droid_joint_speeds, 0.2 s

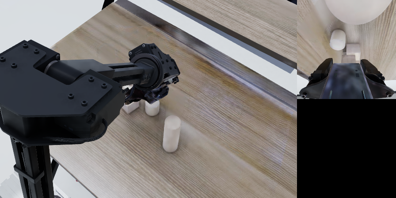R joints 8 14 29 41 43 82, 313 110 63, 12 45 -88, -97 24 -1, 51. Camera 15 -153 602, 45 36 -82, 63 -78 0

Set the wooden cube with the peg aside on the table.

[0.10, 0.09, -0.13, -0.02, -0.07, 0.27, 0.09]
